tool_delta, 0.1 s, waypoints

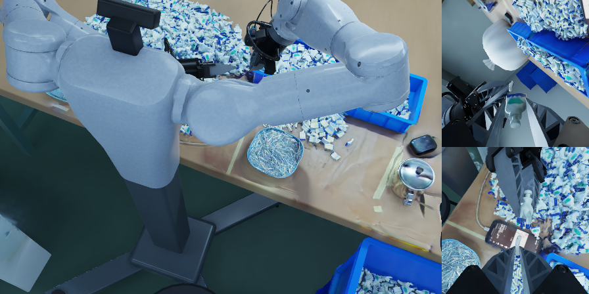R 82 1036 763, -41 91 1, -6 -4 100, 4. L 28 1037 774, 99 2 13, -10 74 67, 24. Camera 1225, 0 89 45, 100 0 0

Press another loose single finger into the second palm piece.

R508502503501497499496 L500501500500500500476
